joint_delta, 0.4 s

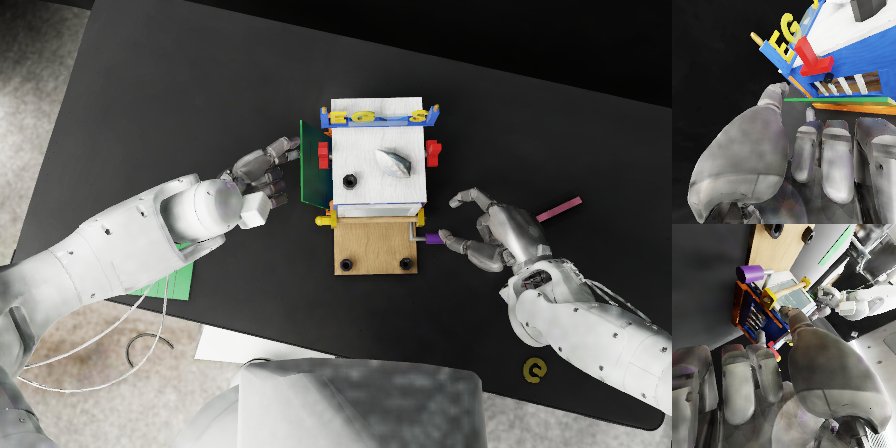R joints 100 -44 -57 93 -44 -44 11, 430 -105 108, 8 72 -69, -99 14 3, 40, tips -49 -71 199, -47 -121 200, -24 -78 96, -5 -82 91, 16 -87 80. L joints 46 -50 18 89 31 -26 -5, 481 175 121, 68 -72 -11, -10 6 -99, 48, tips -49 67 199, -48 124 199, -25 77 99, -5 79 94, 14 83 85. Camera 245 48 1012, 15 4 -99, 24 -97 0

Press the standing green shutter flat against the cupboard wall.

R500500500500500500500502t500500500i500501500r500500500 L500515504499507491505505t499498500i498505501
